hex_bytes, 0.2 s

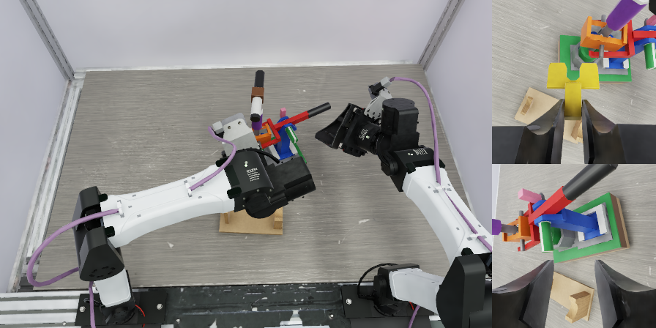R 184 754 520, -52 47 72, 76 64 13, 42. L -4 716 419, -19 50 84, 92 -20 32, 16. Camera 959, -1 86 51, 100 1 0

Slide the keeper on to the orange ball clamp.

7FC7FF7FD8008008008827628EE8567DC9318BFFFF
